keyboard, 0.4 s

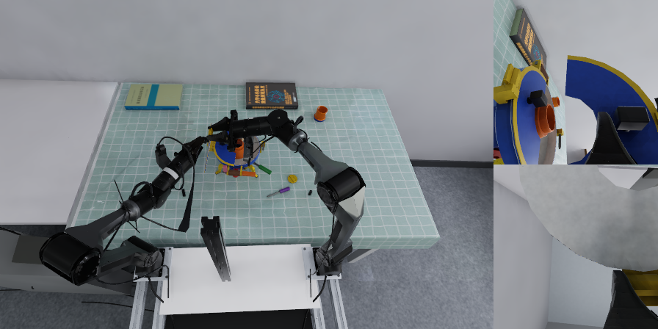R -98 658 518, -95 30 6, -4 8 -100, 27. L -145 701 504, 51 6 86, 23 -97 -7, 41. Camera 968, 1 85 52, 100 -2 0

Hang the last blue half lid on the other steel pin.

R> s1 x27 L> d4 f1 w6
